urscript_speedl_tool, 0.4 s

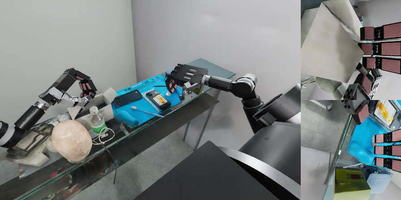R 161 502 621, -75 64 -15, -3 20 98, 71, tips -27 91 161, -16 163 188, -20 186 164, -18 206 136. L -258 407 491, 98 -19 -4, -9 -27 -96, 15, tips -20 -100 155, -33 -122 142, -42 -130 109, -39 -148 83. Base. Head -36 41. Camera 563, 0 66 75, 100 0 0

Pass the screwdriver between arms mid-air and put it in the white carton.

speedl(in_tool([0.000, 0.000, 0.000, 0.00, 0.00, 0.00]), a=5) # right
rq_move(102) # right
set_thumb([0.000, 0.000, 0.000]) # right
set_index([0.000, 0.000, 0.000]) # right
set_middle([0.000, 0.000, 0.000]) # right
set_ring([0.000, 0.000, 0.000]) # right
speedl(in_tool([-0.007, -0.002, -0.009, 0.00, 0.00, 0.00]), a=5) # left
rq_move(225) # left
set_thumb([0.000, 0.000, 0.000]) # left
set_index([0.000, 0.000, 0.000]) # left
set_middle([0.000, 0.000, 0.000]) # left
set_ring([0.000, 0.000, 0.000]) # left
set_base([0.000, 0.000, 0.000])
set_head([0.00, 0.00])
